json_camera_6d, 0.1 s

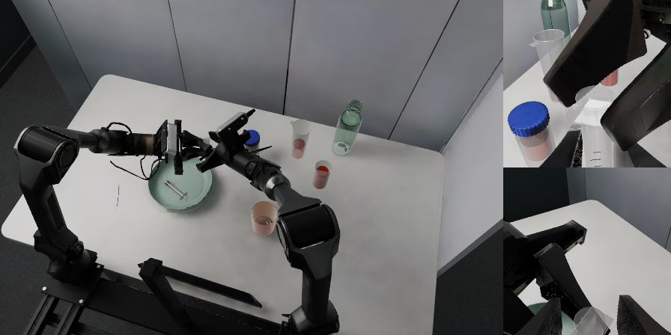R -116 -72 1093, -67 -41 62, 72 -56 41, 33. L -126 -54 1123, 96 4 29, 12 84 -52, 16. Camera 1119, 0 -52 -85
{"right": {"position": [-0.116, -0.072, 1.093], "rotation": [-0.184, -0.723, -0.666, 0.722, -0.559, 0.408], "gripper": 0.033}, "left": {"position": [-0.126, -0.054, 1.123], "rotation": [0.265, -0.535, -0.802, 0.124, 0.844, -0.522], "gripper": 0.016}}

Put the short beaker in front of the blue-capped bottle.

{"right": {"position": [-0.092, -0.060, 1.071], "rotation": [-0.178, -0.731, -0.659, 0.729, -0.548, 0.411], "gripper": 0.042}, "left": {"position": [-0.127, -0.053, 1.126], "rotation": [0.278, -0.537, -0.796, 0.131, 0.842, -0.523], "gripper": 0.000}}
